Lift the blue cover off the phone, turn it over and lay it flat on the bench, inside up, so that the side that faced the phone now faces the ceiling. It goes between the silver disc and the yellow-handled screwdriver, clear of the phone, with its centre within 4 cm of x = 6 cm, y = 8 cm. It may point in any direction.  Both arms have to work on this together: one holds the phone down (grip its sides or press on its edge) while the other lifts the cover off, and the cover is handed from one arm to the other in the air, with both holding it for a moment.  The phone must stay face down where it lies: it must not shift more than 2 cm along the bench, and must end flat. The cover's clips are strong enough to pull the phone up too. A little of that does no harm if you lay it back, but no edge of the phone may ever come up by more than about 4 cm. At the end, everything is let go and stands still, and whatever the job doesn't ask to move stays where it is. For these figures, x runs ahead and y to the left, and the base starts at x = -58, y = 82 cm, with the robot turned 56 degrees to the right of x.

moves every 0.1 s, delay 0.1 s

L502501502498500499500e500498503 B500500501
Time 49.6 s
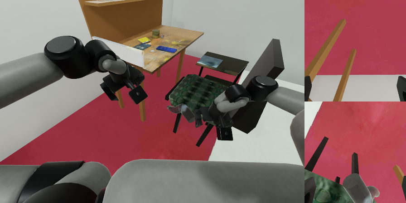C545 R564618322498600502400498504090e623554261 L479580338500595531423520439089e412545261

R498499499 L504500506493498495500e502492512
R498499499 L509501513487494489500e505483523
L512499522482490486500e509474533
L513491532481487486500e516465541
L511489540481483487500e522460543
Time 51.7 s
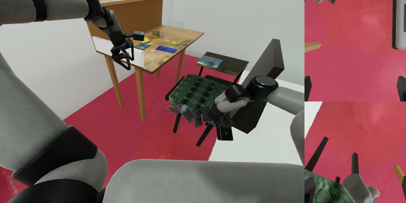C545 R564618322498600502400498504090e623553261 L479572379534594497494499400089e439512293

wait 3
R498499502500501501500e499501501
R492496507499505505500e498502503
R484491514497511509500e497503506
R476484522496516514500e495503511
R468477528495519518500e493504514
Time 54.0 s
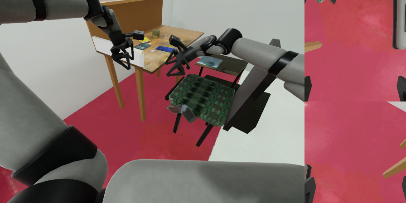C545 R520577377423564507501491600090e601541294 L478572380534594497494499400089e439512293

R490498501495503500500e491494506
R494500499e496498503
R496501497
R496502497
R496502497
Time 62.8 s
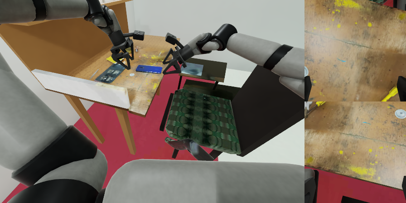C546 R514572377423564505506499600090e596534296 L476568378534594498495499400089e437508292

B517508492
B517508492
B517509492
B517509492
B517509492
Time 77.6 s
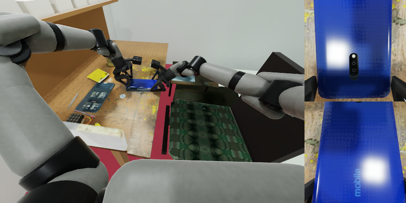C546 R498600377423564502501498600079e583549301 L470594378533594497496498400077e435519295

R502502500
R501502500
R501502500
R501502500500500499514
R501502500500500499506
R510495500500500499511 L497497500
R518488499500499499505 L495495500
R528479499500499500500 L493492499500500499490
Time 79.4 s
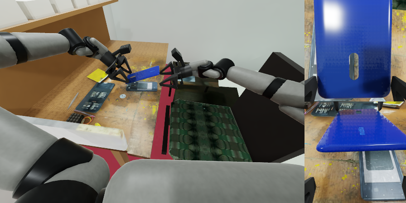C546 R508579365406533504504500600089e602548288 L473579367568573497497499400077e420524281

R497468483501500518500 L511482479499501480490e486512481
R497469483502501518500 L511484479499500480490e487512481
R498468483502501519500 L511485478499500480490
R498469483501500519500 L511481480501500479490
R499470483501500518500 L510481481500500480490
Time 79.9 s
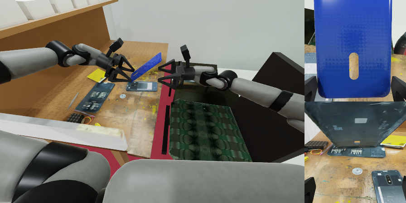C546 R505566355400502504504501600089e607553281 L479569357588547496496499400077e413530272

R498468482502501518500 L510484480499500480490
R498468483502501519500 L510488479499500479490
R498469483502500519500 L509491478498500479490
R498469483502500519500 L510491478497500479490e494518483
R498467482502500519500 L510489479498499480490e495516484
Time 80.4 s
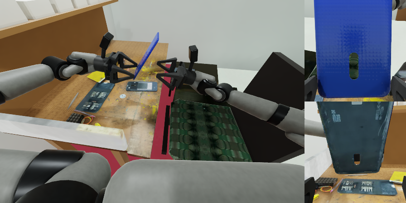C546 R504556347403475505505501600089e608559277 L484559348598518495495501400077e409538264

R497467481501500519500 L509487481498499480490
R497467480501500519500 L509476482502499480490
R498477488501500512500 L505487490501499488490
R499489495501500505500 L501500496499499495490
R501492500 L499505501
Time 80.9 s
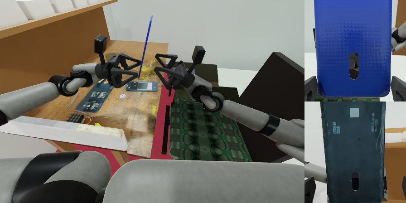C546 R502544339414450505505501600089e607567274 L489551338599488494494501400077e407545257

R501492499 L499505501
R501492499 L499506501
R501493500 L498506500
R501495500 L499506500
R500496499 L499504500
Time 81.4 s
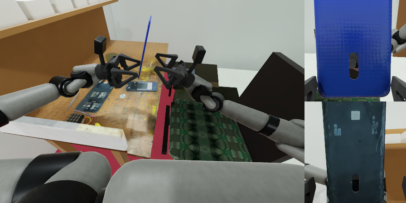C546 R502544339414449505505501600089e607567274 L489551339599487495495500400077e407545257

R500498500
hold
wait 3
R491492498500499502500
R483485497500499504500
R480485497500499503500
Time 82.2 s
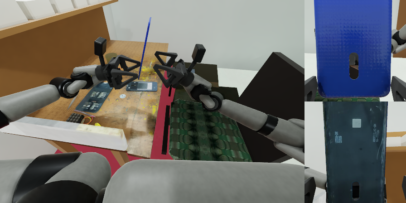C546 R501541339416446505505500600089e605568275 L489552339599486495495500400077e407546257

R481491496
R483495497
R485495498
R490499499
R493502498
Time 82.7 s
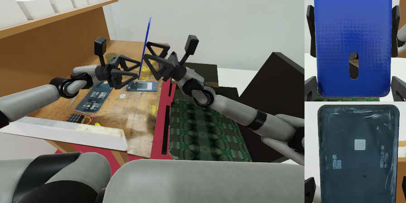C546 R494534338418443504505500600089e601570279 L489552339599486496495500400077e407546257

R496505498500499499474
R496505498500499499474
R497504498500499499485
R497504498500499498487
R497504498500499498487
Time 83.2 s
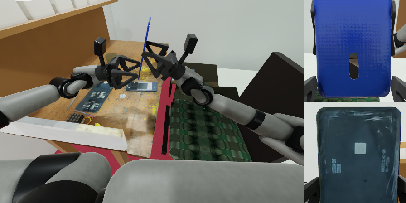C546 R493533338418443504505500600077e600570280 L489552339599486495495500400077e407546257

R497504498500499499487
R498504498
R498503498
R498503498
R498503498
R498503498
R498503498
R498503498
R499503498
R499503498
R499503498
R499503498
R499503498 L500499500500500500514
R499503498 L500499500500500500505
R499502499
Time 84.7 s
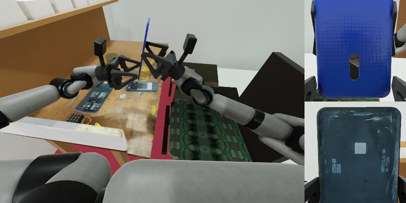C546 R493534338417444503504499600077e600570280 L489552339599486496496499400082e407546257

R501499502
R501498501
R501498500
R501498501
R504501502 L494501500500500500509
R507503501 L487502500500500500509
R508509501500501496490 L478504505500498502506
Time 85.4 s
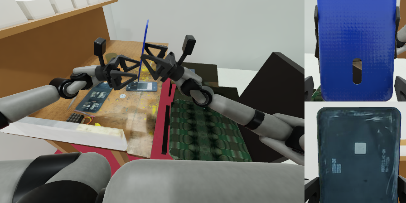C546 R493535337417444502503499600077e601569280 L487552339599486496496499400087e407546256

R509515502499502491490 L473505509500496503500
R502516500499503486490 L478505515499493504500
R495515500499503482490 L484503518499492504500
R491514499499503480490 L489502519499491505500
R491514500500503480490 L490500521500490506500
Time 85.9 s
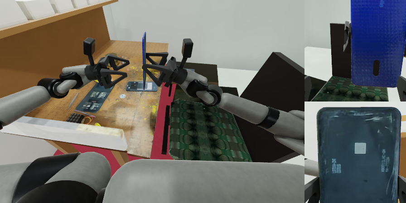C546 R492543337407463506505502600077e606562278 L477554346599489508507496400089e407548254

R491514499500503481490 L491498521500490507500
R490514499500503481490 L490498522500490506500
R491514500500503480490 L491498521500491506500
R491513500500503480490 L491499521500491506500
R491512500500503481490 L492498521500491506500
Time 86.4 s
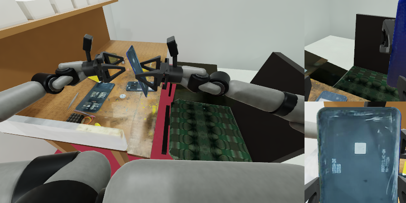C546 R487551336401494509509503600077e608551280 L472555356597497525524495403089e407548255

R489512499500502481490e493471511 L492498521500490506500
R488511499500502481490e489471513 L493498521499490507500
R487508499500502482490 L493497521499491507500
R488510502500503482490 L492496520500492506500
R487514499499502482490 L492496520500492506500
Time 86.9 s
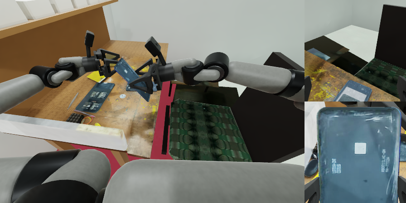C546 R482559335405529512513502599077e604538286 L468557366591506542542495409089e407544257

R486513498500501482490 L493498519500492505500
R485514499500501482490 L494497518500492505500
R484515499499501482490 L494497517500493505500
R483516498499501482490 L494497516500493505500
R482519498499501482490 L495497514499494504500
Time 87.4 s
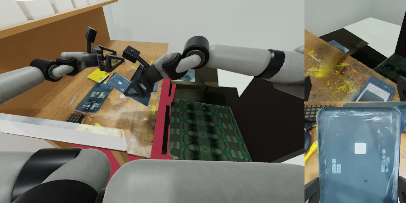C546 R476570335423562512516501599077e590531296 L463557376582514555556498417089e408540261

R481521497499501482490 L497498511499495503500e502486507
R480525497499500482490 L498497508500497502500
R478526496499499482490 L502493504
R484516497499499489490 L505491501
R483516497499499491490 L503493501
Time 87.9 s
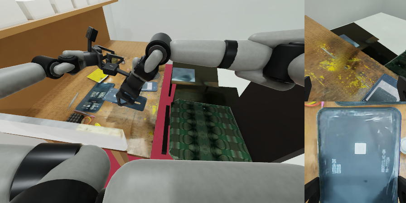C546 R468584334446584510517500598077e570528304 L461559380577518561562498422089e408536263

R487521500499501488490 L502493500
R484522497499500488490 L503494500
R484514495499499492490 L503494500
R488511499500500494490 L502495500
R493511500500500495490 L502497500
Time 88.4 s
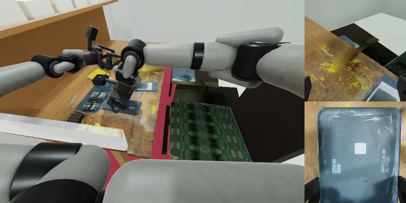C546 R463593333462592507518500598077e555528307 L461558380577518561562498422089e408536263

R495509499
R496507500
R498507501
R498505502
R498504501
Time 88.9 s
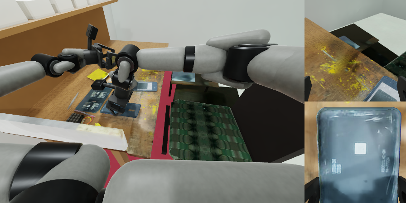C546 R462598333466594506517499598077e551529307 L461557380578517561562499421089e408536263

R497503501
R497505501
R496505502
R496503501e497498499
R496501500e497497499
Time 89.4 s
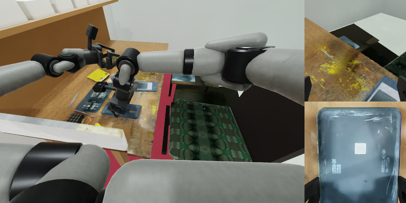C546 R463600333467594507517499598077e551530307 L461557380578517561562499421089e408536263

R497499500
R496498500
R496498500
R496498500
R498499500
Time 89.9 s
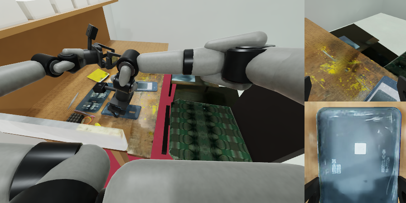C546 R462601333466594507517499598077e551530307 L461557380578517561562499421089e408536263

hold
hold
R500500501500500500514
R500500501
hold
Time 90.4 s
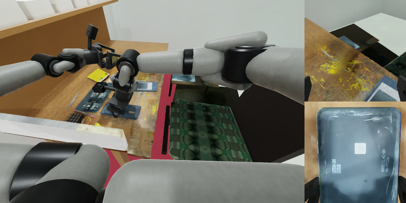C546 R462601333466594507517499598078e550530307 L461557380578517561562499421089e408536263

R499500500500500500490
R500500500500500500489
R500500500500500500494
hold
hold
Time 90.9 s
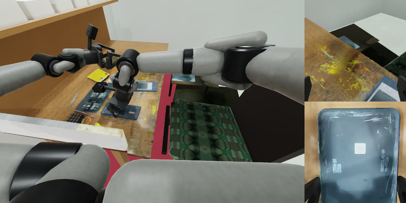C546 R462601334466594507517499598078e550530307 L461557380578517561562499421089e408536263

hold
R500497500500500500512
R500494500500500500512
R502483500500500500507
R503472500
R513459500500501502500
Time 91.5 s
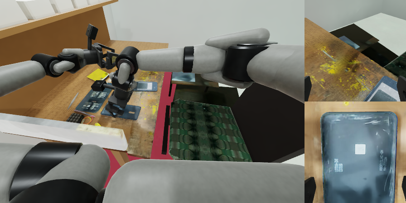C546 R461597333465593507517499598089e552527306 L461557380578517561562499421089e408536263

R524455499501501503500
R532451502502501504500
R534451503502502505500
R523470503501502503500
R512491503
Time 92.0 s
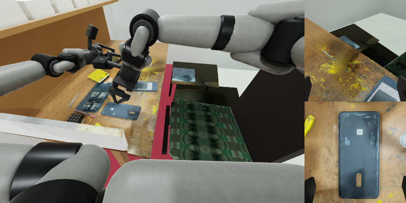C546 R470574332457590509517499599089e564518304 L462557380578517561562499421089e408536263

R504502500
R503503500
R503503500
R503503499
R503502500
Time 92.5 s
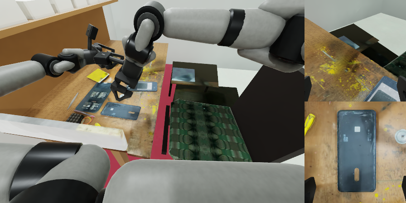C546 R472572332457590509517499598089e567516303 L462557380578517561562499421089e408536263

R502501500
hold
hold
hold
hold
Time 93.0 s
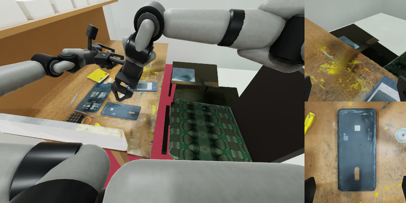C546 R472572332457590509517499598089e567516303 L462557380578517561562499421089e408536263

hold
hold
hold
hold
hold
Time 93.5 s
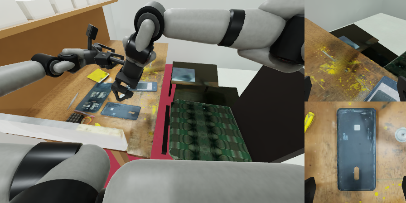C546 R472572332457590509517499598089e567516303 L462557380578517561562499421089e408536263

hold
hold
hold
hold
hold
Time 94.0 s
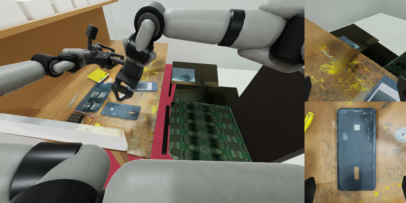C546 R472572332457590509517499598089e567516303 L462557380578517561562499421089e408536263

done
